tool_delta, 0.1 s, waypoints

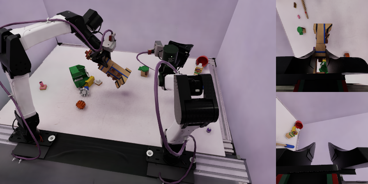R 232 451 719, 46 -4 89, 11 -99 -11, 50. L -141 512 705, 66 75 -8, -40 25 -88, 31. Camera 727, 0 71 70, 100 0 0

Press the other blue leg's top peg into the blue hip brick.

R514477501507510497499 L495513508490479520488
